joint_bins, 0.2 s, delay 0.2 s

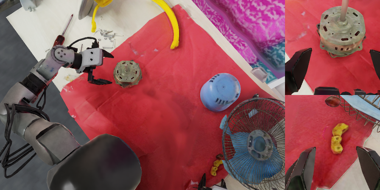R joints 10 -58 8 -14 43 7 18, 243 -209 35, 72 42 -55, 50 -87 -1, 51. L joints 13 62 24 -4 -35 15 -59, 231 265 76, 57 -58 -59, -71 -71 1, 81. Camera 123 -13 949, 15 16 -98, 74 -67 0

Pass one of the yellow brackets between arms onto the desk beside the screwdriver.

112 137 138 142 122 129 129 111 128 128 128 128 128 128 128 255
